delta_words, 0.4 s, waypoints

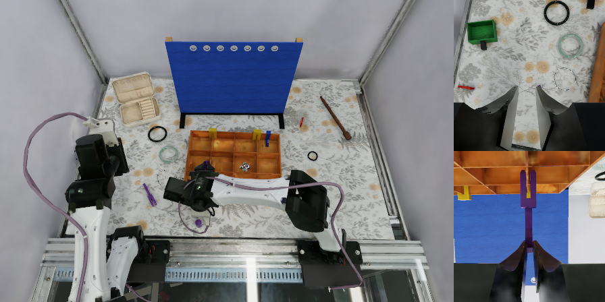R -62 831 416, 3 72 69, -100 -1 5, 8. L -319 752 403, -14 58 80, 99 2 16, 23. Camera 981, 0 87 50, 100 0 0

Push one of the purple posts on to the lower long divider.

R down 2 away 6 tipright 1 close 8 L right 9 down 9 away 5 cw 2 tipright 2
